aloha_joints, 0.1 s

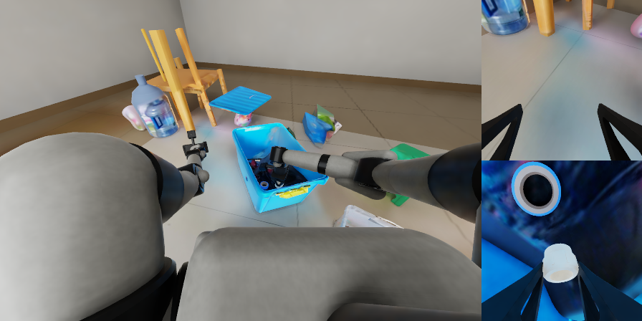R joints -42 22 -64 -81 -7 73 -51, 489 -142 151, -5 -14 -99, 90 -44 2, 39. L joints -30 -3 28 -40 -8 7 -2, 718 346 206, 85 24 -47, 27 -96 0, 89. Torso joints 15. Base. Camera 63 59 751, 70 1 -71, 1 -100 -1
[-0.516, -0.050, 0.485, -0.702, -0.146, 0.118, -0.044, 0.99, -0.741, 0.385, -1.122, -1.406, -0.125, 1.275, -0.893, 0.44, 0.015, 0.000, 0.000, 0.000]

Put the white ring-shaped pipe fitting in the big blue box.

[-0.516, -0.050, 0.485, -0.702, -0.146, 0.118, -0.044, 0.99, -0.740, 0.366, -1.122, -1.385, -0.125, 1.269, -0.884, 0.00, 0.015, 0.000, 0.000, 0.000]
